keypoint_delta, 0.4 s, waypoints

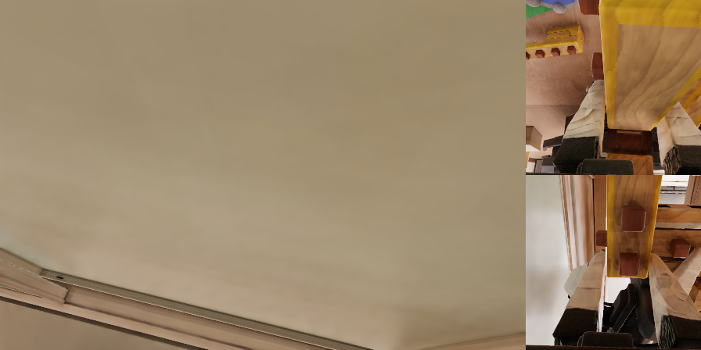R -104 741 282, 95 27 -18, 18 0 98, 31. L -42 741 339, 0 93 37, -98 -8 18, 31. Camera 952, 0 89 46, 100 0 0

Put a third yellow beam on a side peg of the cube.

R503499498506500531495500471 L500500500531502495469497506
